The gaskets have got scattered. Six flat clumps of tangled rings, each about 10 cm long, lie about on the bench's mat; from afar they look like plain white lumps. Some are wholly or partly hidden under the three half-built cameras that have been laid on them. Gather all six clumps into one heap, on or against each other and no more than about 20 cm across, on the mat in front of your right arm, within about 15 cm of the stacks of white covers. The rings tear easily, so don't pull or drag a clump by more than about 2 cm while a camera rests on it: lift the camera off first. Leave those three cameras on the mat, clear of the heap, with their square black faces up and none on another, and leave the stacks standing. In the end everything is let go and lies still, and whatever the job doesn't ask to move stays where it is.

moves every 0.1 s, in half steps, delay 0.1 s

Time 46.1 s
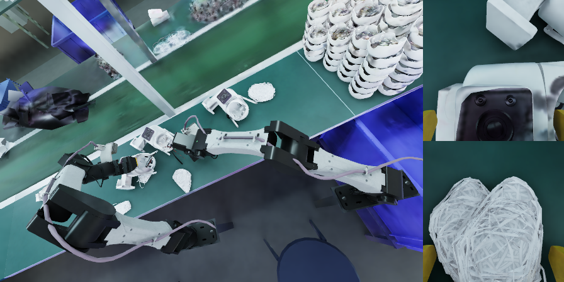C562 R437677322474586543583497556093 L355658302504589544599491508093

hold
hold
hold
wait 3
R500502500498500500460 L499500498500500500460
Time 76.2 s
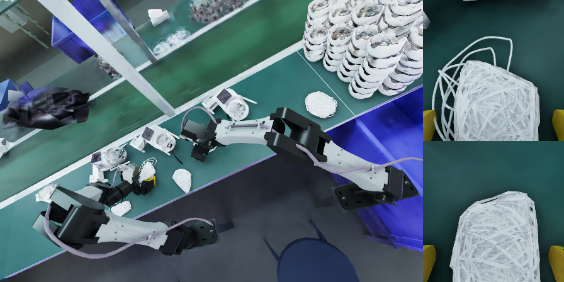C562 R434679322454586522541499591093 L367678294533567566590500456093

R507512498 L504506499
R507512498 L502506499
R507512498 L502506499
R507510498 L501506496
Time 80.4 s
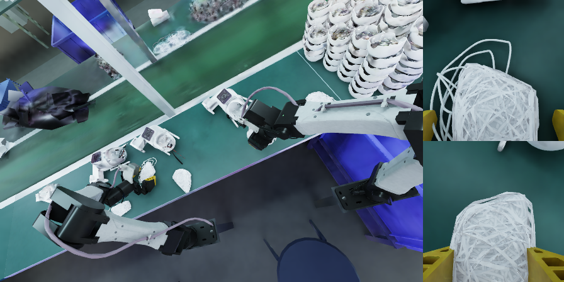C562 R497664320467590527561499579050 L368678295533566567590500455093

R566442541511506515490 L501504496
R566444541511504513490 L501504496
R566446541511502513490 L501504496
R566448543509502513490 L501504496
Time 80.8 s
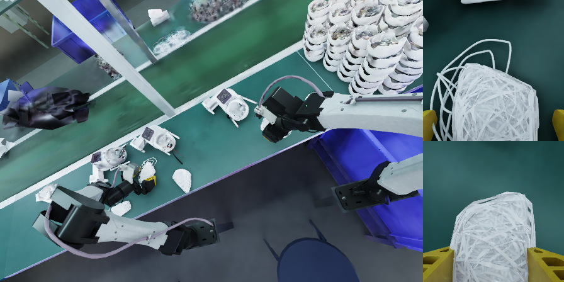C562 R510662325468590530566499575050 L368678295533566567590500455093

R567450545510502511490 L501504496
R565452547512502511490 L501504496
R564452548512500511490 L501504496
R564454548512500511490 L501504496
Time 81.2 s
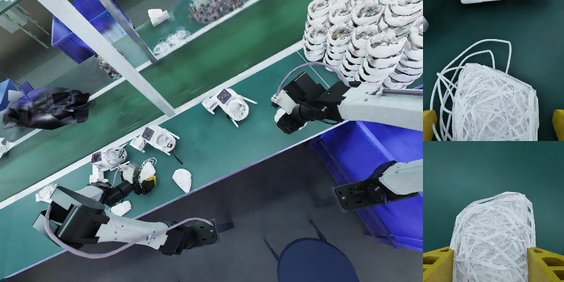C562 R523661332469590531571500570050 L368678295533566567590500455093

R562454550512500511490 L501504496
R562456550512498509490 L501504496
R562456552514498510490 L501504496
R561456554517498508490 L501504496
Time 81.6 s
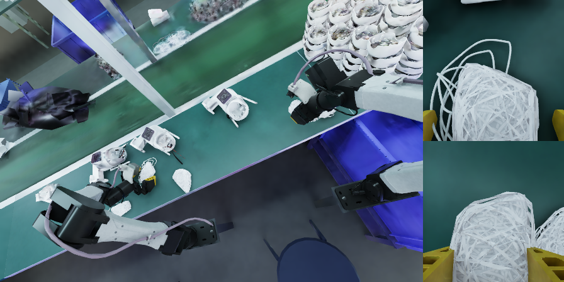C562 R536661338470590532575501566050 L368678295533566567590500455093

R561458556517498508490 L501504496
R560466558515498508490 L501504496
R556472559515498508490 L501504496
R535470552515496506490 L501504496
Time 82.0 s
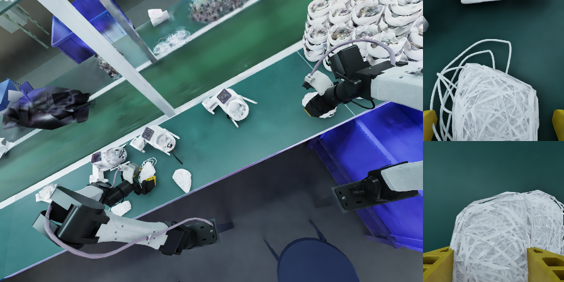C562 R548662343471590533578503562050 L368678295533566567590500455093

R519472548519494507490 L501504496
R509476547521496507490 L501504496
R510482544519498507490 L501504496
R511488531513498505490 L501504496
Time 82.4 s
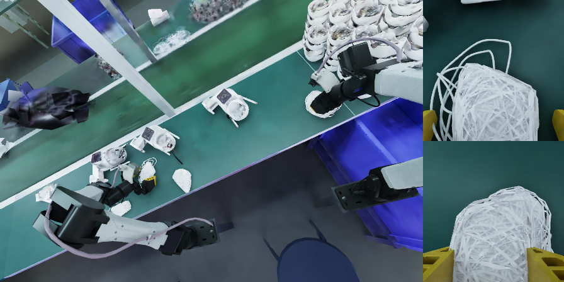C562 R553664347470589534578502562050 L368678295533566567590500455093

R507494522511498505490 L501504496
R504492519511498505490 L501504496
R502490519511498505490 L501504496
R502488519511498505490 L501504496
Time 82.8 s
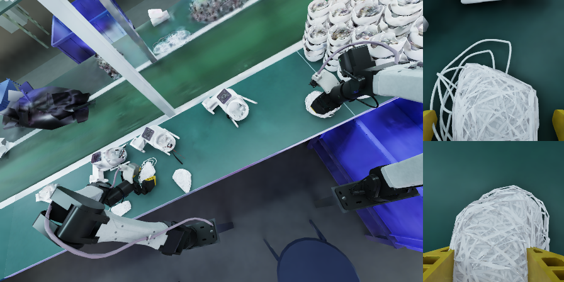C562 R554668348470589534578502562050 L368678295533566567590500455093

R501488521513498505490 L501504496
R502488519513498505490 L501504496
R502484519511498505490 L501504496
R502478519511498505490 L501504496
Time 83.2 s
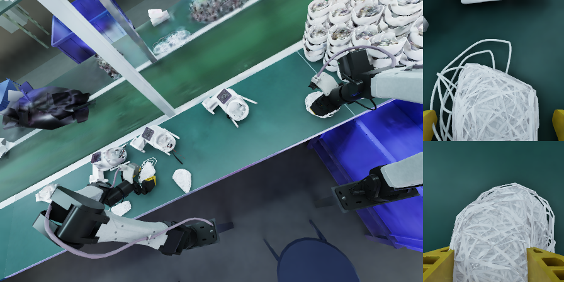C562 R554670348470589535578502562050 L368678295533566567590500455093

R501472523512498503490 L501504496
R501472523514498503490 L501504496
R501472523514498503490 L501504496
R501472523514498503490 L501504496
R502474517509498504490 L501504496
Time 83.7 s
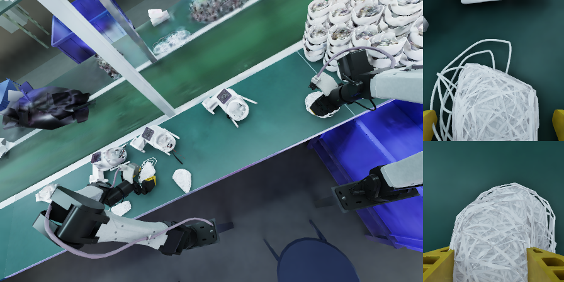C562 R554671348470589535578502562050 L368678295533566567590500455093

R501476515509498504490 L501504496
R499476514508498502490 L501504496
R497478514508498502490 L501504496
R497480514506500501490 L501504496
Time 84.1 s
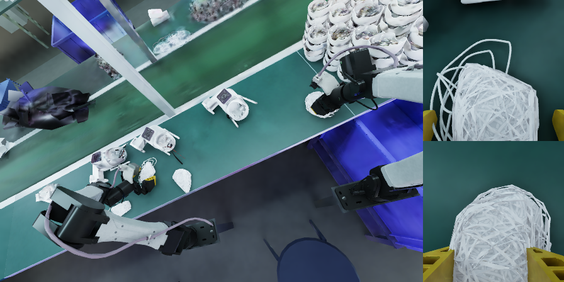C562 R554670349469588536578502563050 L368678295533566567590500455093

R498486510 L501504496
R498490508 L501504496
R500496502 L501504496
L501504496
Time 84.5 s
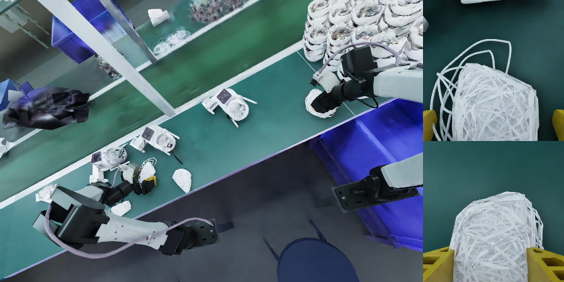C562 R554668350468587538577501563050 L368678295533566567590500455093

L501504496
L501504496
R500500500500500500540 L501506496498500500460
R500500500500500500540 L501506496498500500460
R500500498500500500535 L501506496498500500460
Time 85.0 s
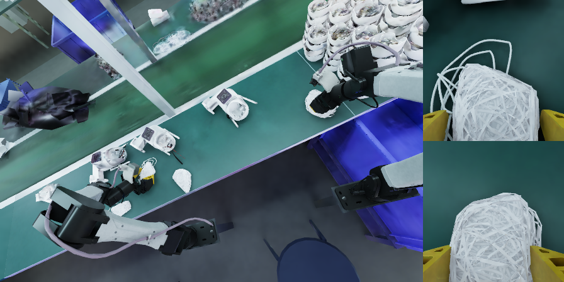C562 R554668351468587539577501563073 L368678295533566567590500456064

R500500498500500500506 L501504496496500499460
L501504496496500501460
L499504496496500501460
L499504496496500501460
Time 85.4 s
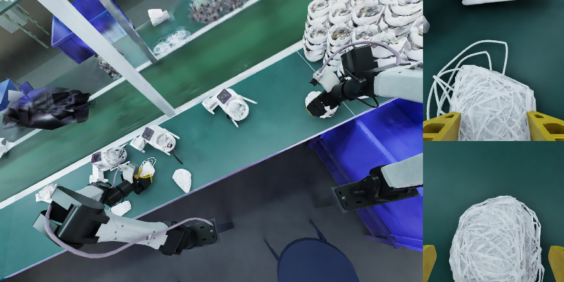C562 R554667351468586539577500563093 L368678295533566568590500456046

L499504496498500501460
L501480496
L501458496
L503430497
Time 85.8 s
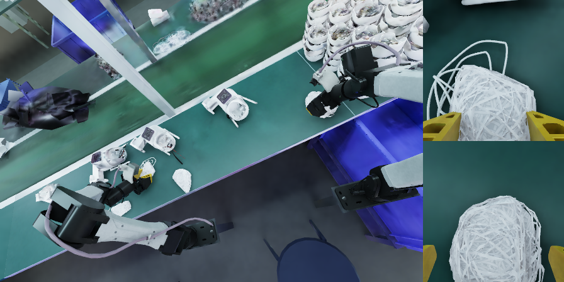C562 R554667351468586539577500563093 L369678294534566567590498456045

L495404505502502509490
L502388519511502515490
L509382529516504520490
L532394530516502518490
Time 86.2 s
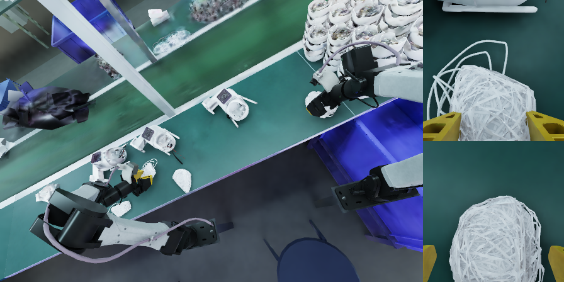C562 R554667351468586539577500563093 L374671292538569562589491455045

L556414526516502512490
L569434523513500507490
L571442523513500505490
L572448524513498505490
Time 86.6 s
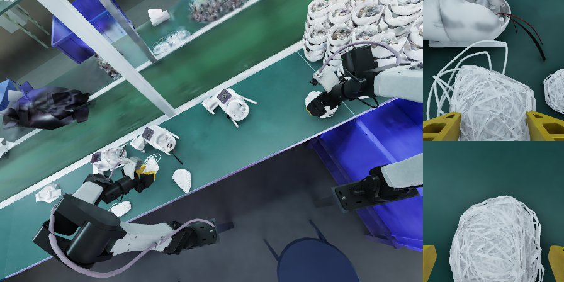C562 R554667351468586539577500563093 L384662295537569562588495453045

L574452524514498503490
L577456523512498503490
L577460521512498501490
L577462521510498500490
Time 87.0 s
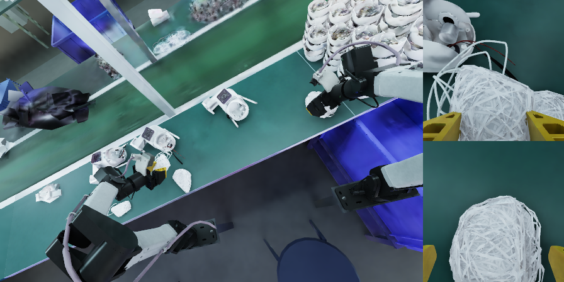C562 R554667351468586539577500563093 L399660297537569562587497451045

L577466521511496498490
L577466521511496498490
L580468519509496498490
L580468519509496498490
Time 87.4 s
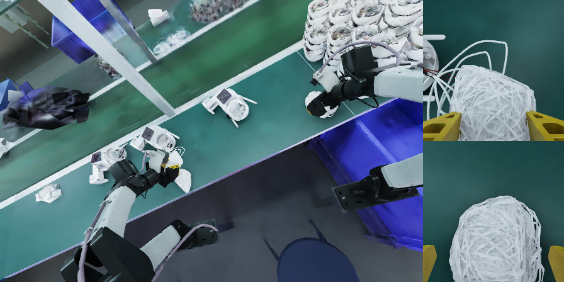C562 R554667351468586539577500563093 L413660299537569562586499449045

L578470519507494496490
L576472518507492496490
L576472518507492496490
L576472518507492496490
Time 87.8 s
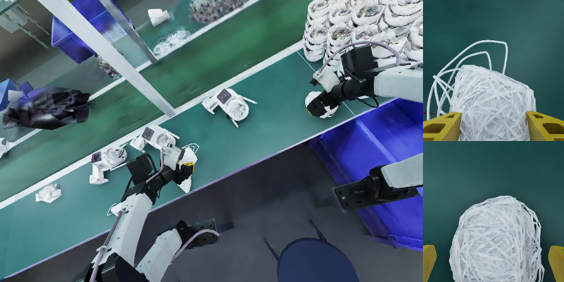C562 R554667351468586539577500563093 L428659300539569562585499448045

L575472520507492496490
L572472524507492498490
L572472526507490498490
L572472528509490498490
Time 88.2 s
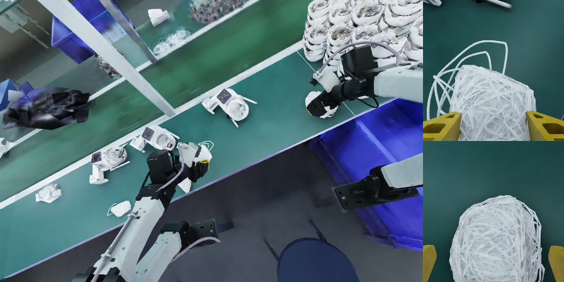C562 R554667351468586539577500563093 L443659302540569561584499446045

L571476530507490496490
R500486500 L570476533507490496490
R500474500 L571470538509490496490
R499454506502504500500 L575458547514492495490
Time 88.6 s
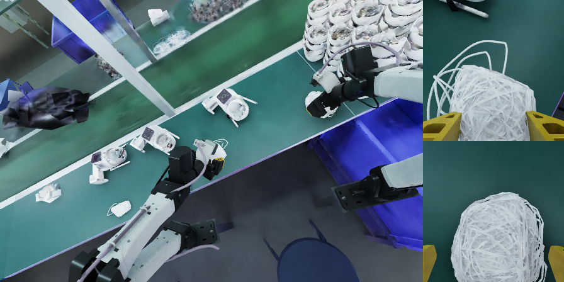C562 R554668349468587537577502563093 L457662303539571559584498446045

R498434516506508499500 L579444558516492494490
R498420526507516498500 L583440563518492492490
R502416527507522498500 L585440564518494492490
R505420524505526495500 L585442564516496492490
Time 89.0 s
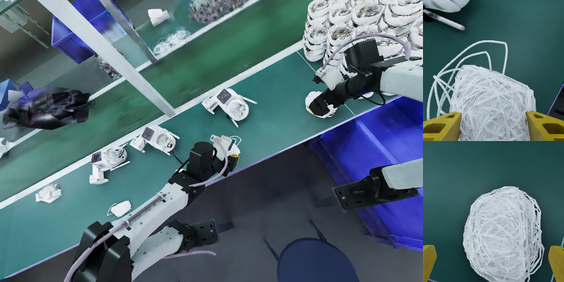C562 R555661348470589535580503560093 L470663306538572558584499446045

R504422519505526495500 L587442566516496492490
R506422518505526495500 L591440567517496490490
R508422516506528493500 L591440565517498490490
R511422513506528493500 L591440567517498488490
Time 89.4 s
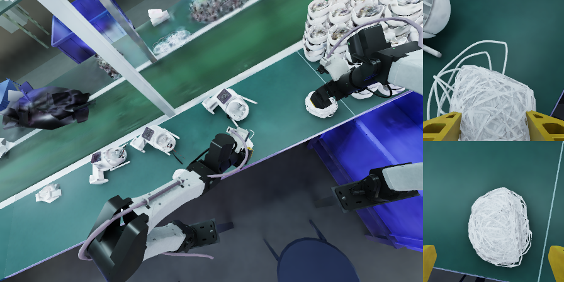C562 R556651347476590536586503550093 L482664312537572559584501446045

R514422512506528493500 L593440568517498488490
R519424509505528495500 L593440568515500489490
R519426507505528495500 L595440568515500489490
R522428501505528495500 L593442566515500489490
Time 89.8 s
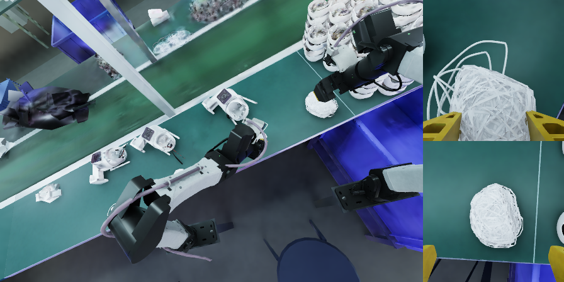C562 R558642345482591536592503539093 L495663319538571560584501446045

R527430500507528496500 L592444561513500489490
R532432497507528496500 L591446559511502490490
R536436496505528495500 L592444561513502491490
R539440493505528495500 L594442562513502489490
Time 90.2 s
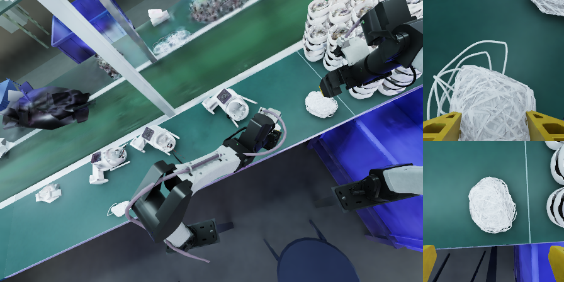C562 R561634342487593535596503529093 L508664327538570560584501446045

R545444492506530493500 L595444560513502489490
R548446487506528493500 L593444559511502490490
R550448487508526494500 L593444559511502490490
R553454486507520496500 L595442560513502489490
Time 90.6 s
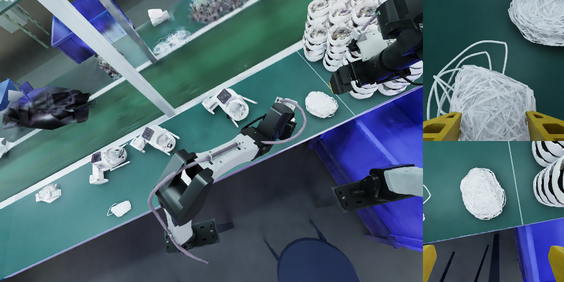C562 R567629337492594534599502517093 L522664334538570560583502445045

R551458484507514496500 L595440558513502489490
R550462481507508496500 L594442556511502488490
R548464479509500496500 L594442556511502488490
R546466478509496496500 L591444557511502488490
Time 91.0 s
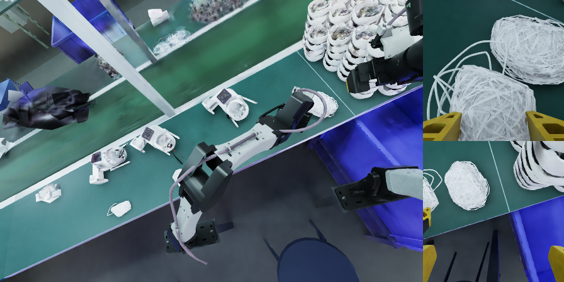C562 R575625332497594534600501507093 L535665341539570560583502444045

R538470478507494496500 L586444552511502488490
R524478487507492496500 L564442540511502488490
R518480494507492498500 L556444534513502489490
R518484494505492497500 L552444533511502490490
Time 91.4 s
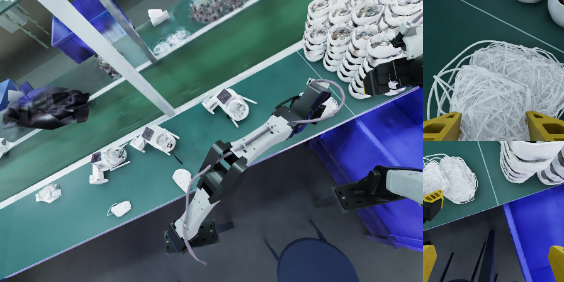C562 R582622328497593537600500506093 L546666347540569560583501444045

R516486492502494499500 L550448533511502490490
R514486495502494499500 L544450529511502490490
R509486498505494497500 L532448522511502490490
R508486500505496497500 L525450516511502488490
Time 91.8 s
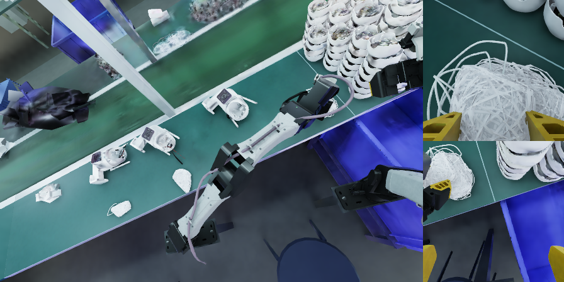C562 R584622326497593536600501507093 L552667350540569560583502444045

R508486500505496497500 L518452512511502490490
R511488498 L518456512511502490490
R511488498 L518462512511502490490
R511488497 L518466512509502490490
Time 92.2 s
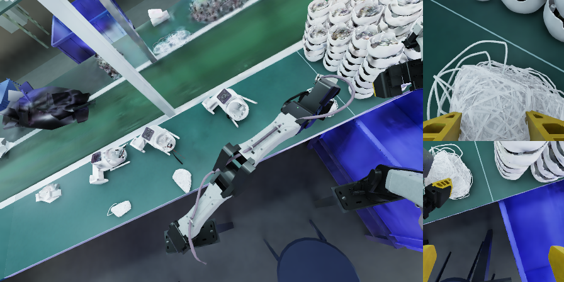C562 R586621325497593537600500507093 L553668351540569561583502444045

R509488498 L516468510508502492490
R506488501 L514466510508502492490
R503490505 L514466510508502492490
R501490504 L512466509506502493490
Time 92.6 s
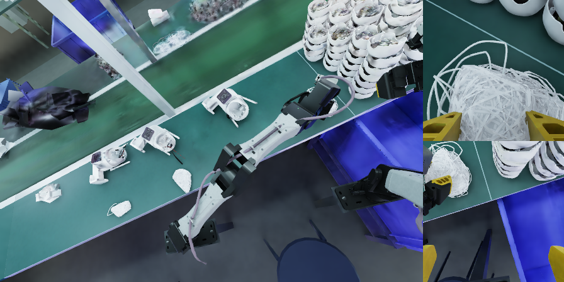C562 R587621324497593537600500508093 L553668351541567562583501444045

R501490504 L511466507506502493490
R501490504 L511464507506502493490
R503490505 L511464507506502493490
R501492504 L511466507506502493490
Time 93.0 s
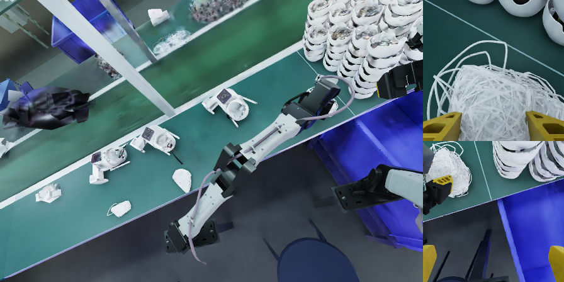C562 R587621324497593538600500509093 L553668351541567562583501444045

L511466507505502495490
L509472506505502495490
L506482501
hold
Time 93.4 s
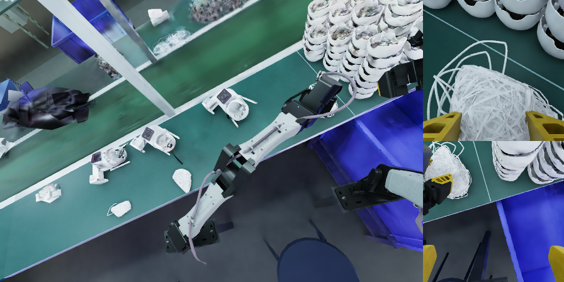C562 R587620324497592539600499509093 L555664352543565563583500444045

hold
hold
hold
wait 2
L499500498500502502540
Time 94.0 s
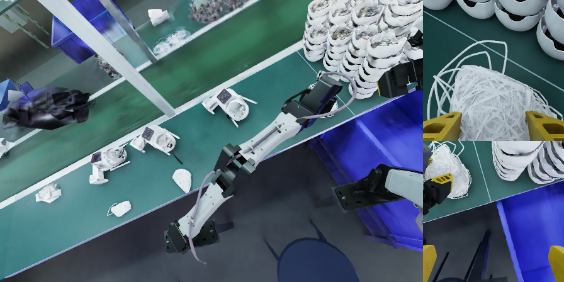C562 R587620325497592538600500509093 L555664352543564563583500444045

L499498498500502502540
L499498498500502500540
L499498498500502500512
L498470500501500496506
